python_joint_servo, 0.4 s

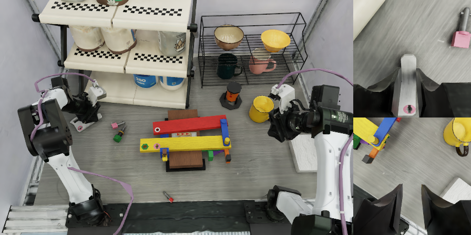R joints -15 56 65 -70 -30 -42, 211 -289 224, 54 39 -75, 58 -82 0, 28. L joints 18 113 75 -38 35 70, 399 365 32, 37 -49 -79, -82 -58 -2, 21. Camera -193 21 953, 53 0 -85, -2 -100 -1
right.servo_j([-0.267, 0.984, 1.142, -1.220, -0.529, -0.728])
right.gripper.move(0.028)
left.servo_j([0.318, 1.972, 1.307, -0.668, 0.613, 1.220])
left.gripper.move(0.021)

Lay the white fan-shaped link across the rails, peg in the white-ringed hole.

right.gripper.move(0.029)
left.servo_j([0.209, 1.695, 1.417, -0.853, 0.530, 1.138])
left.gripper.move(0.000)
